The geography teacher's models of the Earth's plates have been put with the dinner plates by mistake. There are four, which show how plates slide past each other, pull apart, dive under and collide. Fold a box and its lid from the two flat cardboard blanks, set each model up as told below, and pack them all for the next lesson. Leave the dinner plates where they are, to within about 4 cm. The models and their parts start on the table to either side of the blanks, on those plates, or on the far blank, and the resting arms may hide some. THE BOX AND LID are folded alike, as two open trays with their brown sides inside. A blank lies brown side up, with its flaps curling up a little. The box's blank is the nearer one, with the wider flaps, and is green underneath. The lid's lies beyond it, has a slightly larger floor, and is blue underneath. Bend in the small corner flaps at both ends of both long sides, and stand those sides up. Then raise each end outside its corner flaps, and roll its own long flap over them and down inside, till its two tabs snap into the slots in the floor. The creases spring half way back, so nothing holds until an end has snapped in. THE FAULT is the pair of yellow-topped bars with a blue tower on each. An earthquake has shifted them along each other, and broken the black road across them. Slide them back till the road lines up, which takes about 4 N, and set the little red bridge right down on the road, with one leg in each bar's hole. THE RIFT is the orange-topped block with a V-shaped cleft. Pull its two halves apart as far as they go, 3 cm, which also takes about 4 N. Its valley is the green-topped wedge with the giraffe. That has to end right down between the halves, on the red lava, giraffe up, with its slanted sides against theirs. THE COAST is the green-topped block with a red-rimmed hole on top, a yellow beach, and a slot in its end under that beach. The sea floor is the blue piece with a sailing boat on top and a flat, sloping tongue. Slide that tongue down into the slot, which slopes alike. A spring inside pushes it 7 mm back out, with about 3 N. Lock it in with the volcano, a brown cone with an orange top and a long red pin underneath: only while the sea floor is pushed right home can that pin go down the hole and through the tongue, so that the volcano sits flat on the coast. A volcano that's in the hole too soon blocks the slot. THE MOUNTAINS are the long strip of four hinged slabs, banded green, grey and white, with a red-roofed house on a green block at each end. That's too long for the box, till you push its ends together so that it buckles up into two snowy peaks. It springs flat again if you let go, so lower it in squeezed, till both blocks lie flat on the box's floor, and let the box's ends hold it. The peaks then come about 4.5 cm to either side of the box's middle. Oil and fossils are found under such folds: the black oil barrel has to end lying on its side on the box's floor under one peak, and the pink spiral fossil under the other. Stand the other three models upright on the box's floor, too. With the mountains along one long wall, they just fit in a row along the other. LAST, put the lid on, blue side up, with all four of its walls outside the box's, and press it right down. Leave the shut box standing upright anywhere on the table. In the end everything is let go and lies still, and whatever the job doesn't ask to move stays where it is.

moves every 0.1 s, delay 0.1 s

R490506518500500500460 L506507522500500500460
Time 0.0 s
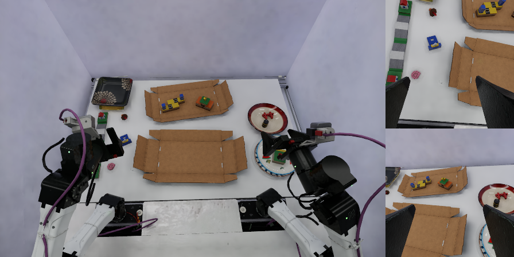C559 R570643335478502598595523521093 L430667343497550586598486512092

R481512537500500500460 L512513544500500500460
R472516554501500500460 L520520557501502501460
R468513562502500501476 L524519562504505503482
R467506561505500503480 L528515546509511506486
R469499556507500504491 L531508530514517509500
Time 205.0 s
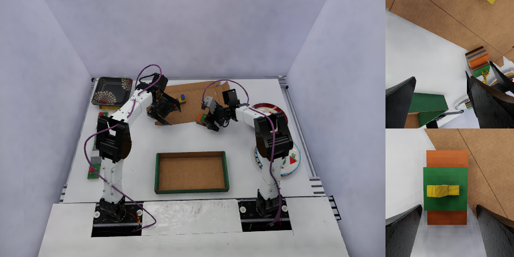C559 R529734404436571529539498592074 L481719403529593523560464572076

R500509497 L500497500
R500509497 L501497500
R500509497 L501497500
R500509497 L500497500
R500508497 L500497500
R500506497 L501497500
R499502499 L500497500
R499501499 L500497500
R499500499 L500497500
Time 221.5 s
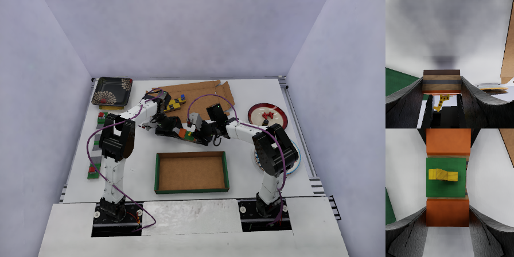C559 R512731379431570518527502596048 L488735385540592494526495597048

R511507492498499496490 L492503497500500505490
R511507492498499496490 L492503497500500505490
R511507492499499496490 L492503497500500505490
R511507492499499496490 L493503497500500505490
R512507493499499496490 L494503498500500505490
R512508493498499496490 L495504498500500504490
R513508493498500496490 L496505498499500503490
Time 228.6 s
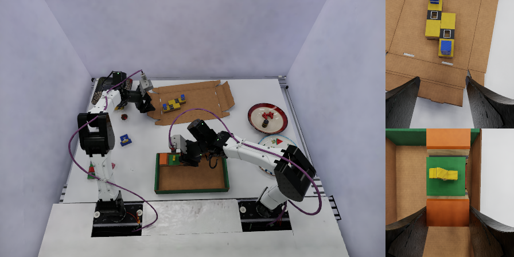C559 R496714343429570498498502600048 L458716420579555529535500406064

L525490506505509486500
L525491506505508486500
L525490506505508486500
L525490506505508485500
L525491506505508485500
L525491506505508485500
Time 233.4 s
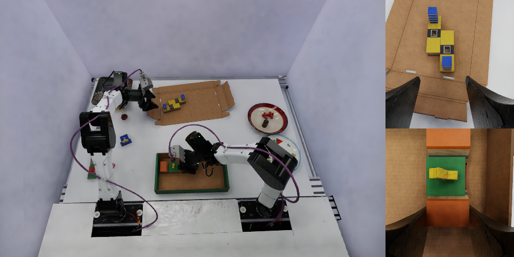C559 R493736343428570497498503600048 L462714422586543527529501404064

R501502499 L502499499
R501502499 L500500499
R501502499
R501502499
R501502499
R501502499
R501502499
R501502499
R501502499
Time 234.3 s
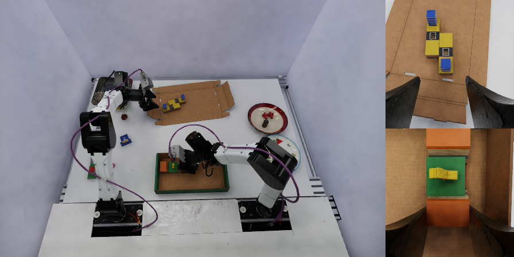C559 R493736343428569497498503600048 L463713422586543526529501404064

R501502499
R502502499
R502502499
R502502499
R502502499
R502502499
R502502499
R502502499
R501501499
R501501498
R501501499499500500514 L500500500500500500478
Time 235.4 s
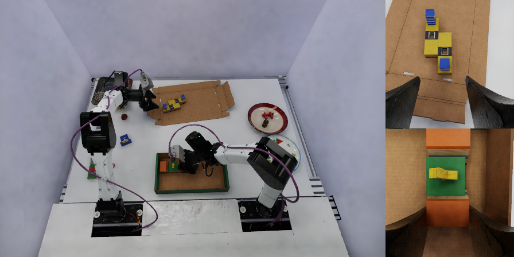C559 R493736343428569497498503600048 L463714421586543526529500404064

R501501499499500500512 L500500500501500500478
R501501499499500500512 L500500500500500500484
R502501499
R502501500
R502501500
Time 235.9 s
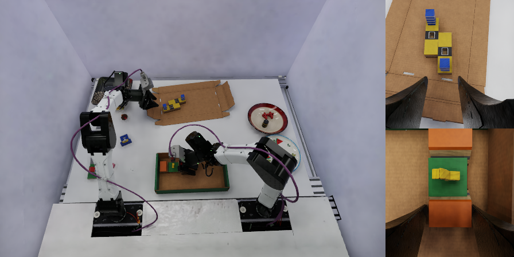C559 R493736343428569496498504600059 L463714421586543526529500404042

R502501500
R502501500
R502501500
R502496500
R502491500
R502482500
R503474500
R503463500
R500451502
R495440505503501502500
R492434507504501504500
R494436518505503506500 L504505501
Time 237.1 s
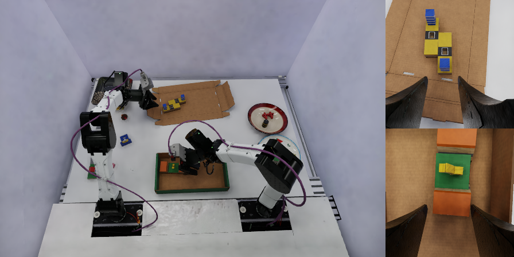C559 R495729341431572493498507600059 L463714421586543526529500404042

R499441528504505507500 L508509502
R501448533504506507500 L510513503
R503456541504507508500 L513515504500501499500
R500461544505506509500 L513517503
R499467547505505510500 L512518503
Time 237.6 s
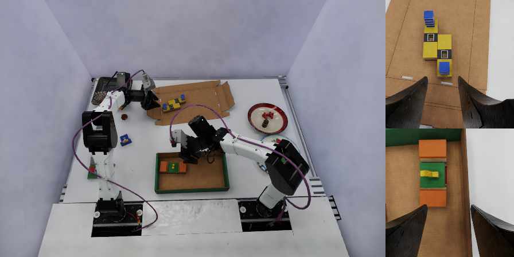C559 R497717352428569501507506600059 L466717422587543525527500404042

R497473538505503509500 L508514502
R496477539505503509500 L507512502
R495477542506503510500 L507513502
R493473551508504512500 L507515503
R493471547509504511500 L507515502
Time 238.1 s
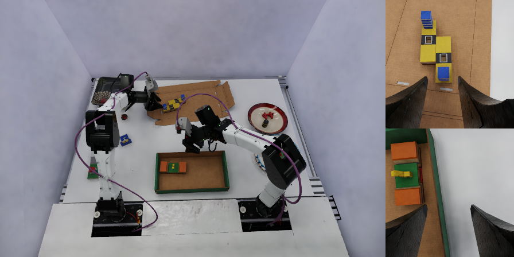C559 R499717365425566506514508599059 L468720423588542524527500404042

R493470548509504511500 L506515502
R493469549509504511500 L505514502
R493469555509505512500 L505513502
R494471547508504511500 L504513502
R496472548508505511500 L504513501
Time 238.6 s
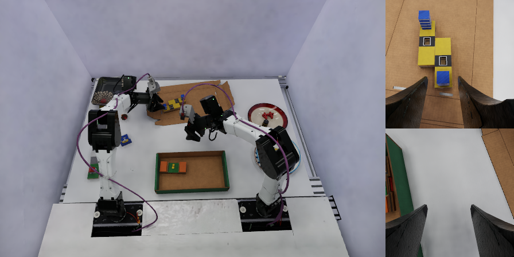C559 R501716381422561514522506597059 L470722423588541524526500404042

R495471548508505511500 L503512501
R494469555508506512500 L503512502
R494470547508505510500 L502511502
R497471548508505510500 L502512502
R497471548508505510500 L502512501
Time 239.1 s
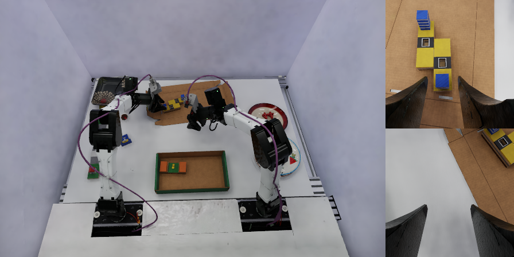C559 R503717395420556521529506595059 L472724424588541524526499403042

R497470555508506511500 L502512502
R497471548508505510500 L502511501
R499471548507505509500 L501511501
R499470549507505509500 L500510501500498502500
R498468555508506510500 L500509501500498502500
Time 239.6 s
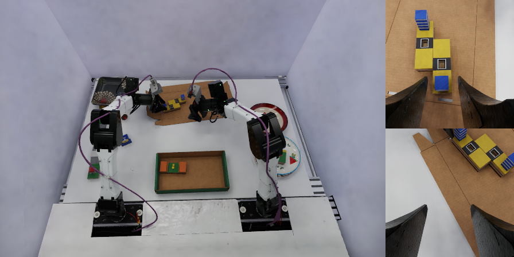C559 R503717408418551527535507593059 L472725424588540523526500403042

R499471546508505509500 L499509501500498502500
R502475545507505509500 L499509501500498502500
R501475546507505509500 L499509501500498502500
R499473550508505509500 L499509501500498502500
R500473542508505508500 L499509501500498502500
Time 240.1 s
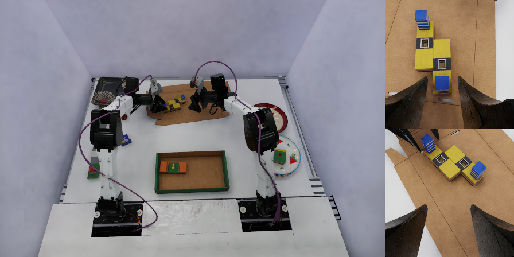C559 R505718425417545534542507591059 L472725424588540523526500403042

R500479532507504507500 L499508501500498502500
R499482525507503506500 L499508501499498502500
R497483524508502505500 L500506501
R497483523508502505500 L500503501
R498481522508502505500 L500502501
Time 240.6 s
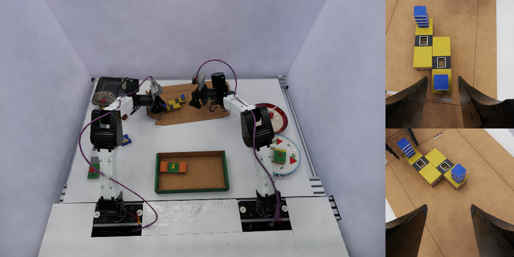C559 R505723431418543537545509589059 L472727424588541524526499404042

R499478521508502505500 L499502501
R499475521509502505500 L499502502
R499475521509501505500 L499502502
R498476520509501505500 L499502502
R498476519509501504500 L499502502
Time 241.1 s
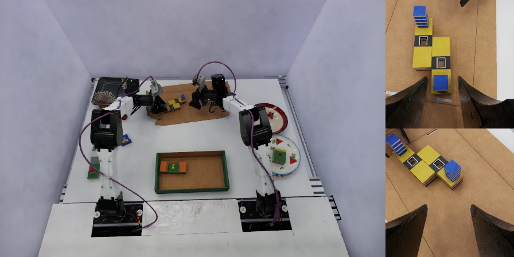C559 R506726434418542538546509588059 L472727424588541524526499404042

R498474517508501504500 L499502502
R498472516508501504500 L499501501
R498470515508501504500
R498469515508501504500
R498470514508501504500
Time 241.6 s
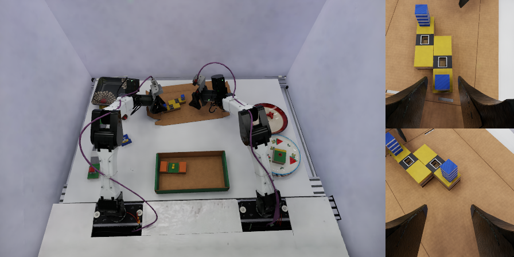C559 R506727434418541538546509588059 L472727424587542525527499404042

R498470514508501504500
R498470514508501504500
R498471514508501503500
R498472513507501503500
R499472513507501503500
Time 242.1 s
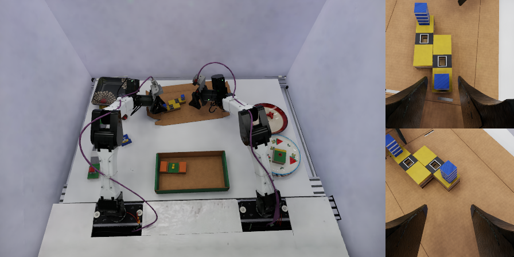C559 R505727435417541539546509588059 L472727424587542525528499404042

R499472513507501503500
R499472513507501503500
R498472513507501503500
R498472513507501503500
R499474512507501503500
R500479510506501503500
R500480509505501502500
R500481509505500502500
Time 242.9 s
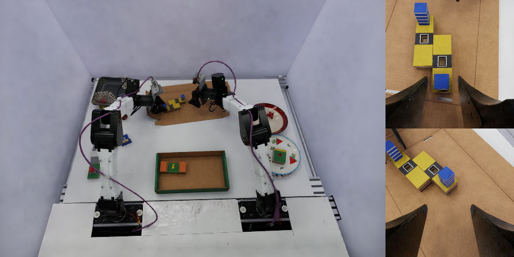C559 R505725436417539540546508588059 L472727424587542525528499404042

R499481508505500502500
R499481508505500502500
R499482508504500502500
R500482508504500502500
R499482507504500502500
R500484507504500502500
R500485506504500502500
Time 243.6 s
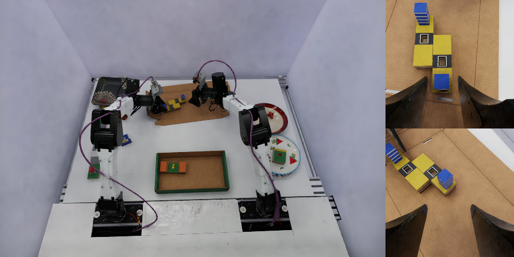C559 R505724436417539540546507588059 L472727424587542525528499404042

R500485506504500502500
R496488509504500502460 L500499500501500500460
R491492511504500502460 L500499500501500500460
R488496513504500502460 L500499501501500500472
R486498514504500502479 L500499500500500500483
R489493511504500502485 L500498500500500500483
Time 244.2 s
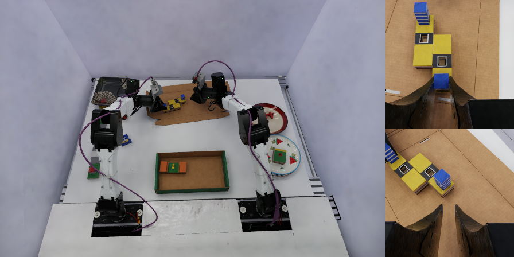C559 R504727439417539540546508588002 L472728424587542525528499404018

R487490510505500502500 L500498500500500500483
R486487509506500502500
R486484509506500502500
R486487508506500502500
R487489508505501502500
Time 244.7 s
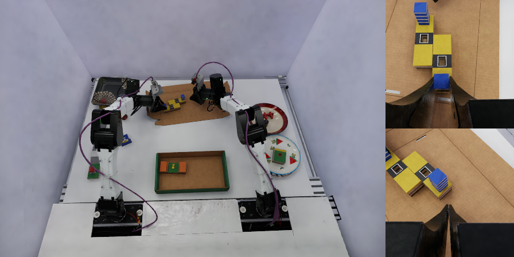C559 R503730440417538540546508589000 L472728424587542525528499404018

R488489508505501502500
R488489509505501502500
R487489510506501502500
R488487510506501502500
R489486509506501501500
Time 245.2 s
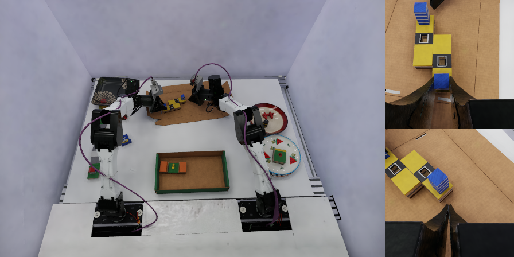C559 R501733440416538539545508589000 L472728424587542525528499404018

R491484508505501501500
R492482508506501501500
R492482507505501501500
R493484507505501501500
R493484507505501501500
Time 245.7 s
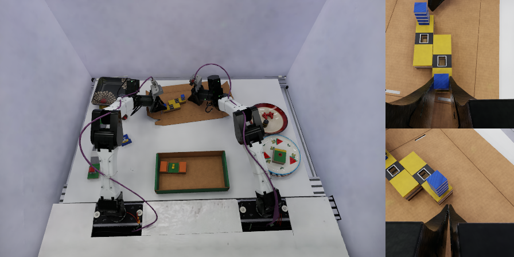C559 R501732441416538539545508589000 L472728424587542525528499404018

R493484507505501501500
R493484507505501501500
R493484507505501501500
R493486505504501501500
R495490503503501501500
R497495501
R499496501
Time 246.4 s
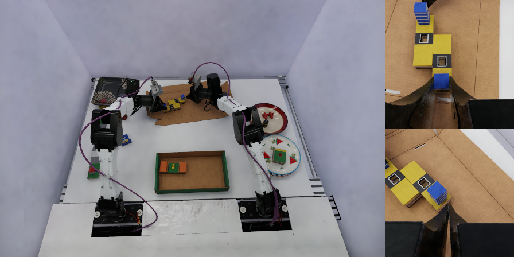C559 R499729442416536541545505589000 L472728424587542525528499404018

R501497501
R501497501
R501498501
R501498500
R501498500
R501498500
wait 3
R497498499
